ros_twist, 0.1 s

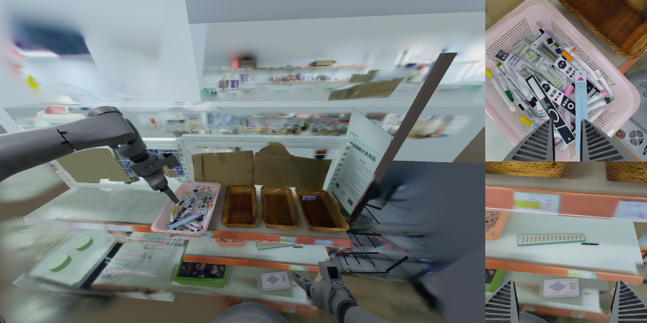R 299 -245 -35, 64 0 -77, 1 -100 0, 119. L 511 330 208, 14 -16 -98, -75 -66 0, 33. Base. Camera 54 24 676, 85 -1 -52, -2 -100 -1

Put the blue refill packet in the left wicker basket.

right_twist: {linear: {x: 0.000, y: 0.000, z: 0.000}, angular: {x: 0.00, y: 0.00, z: 0.00}}
right_gripper: {position: 0.119}
left_twist: {linear: {x: -0.020, y: 0.021, z: -0.125}, angular: {x: 0.09, y: 0.03, z: -0.01}}
left_gripper: {position: 0.034}
cmd_vel: {linear: {x: 0.000, y: 0.000}, angular: {z: 0.00}}
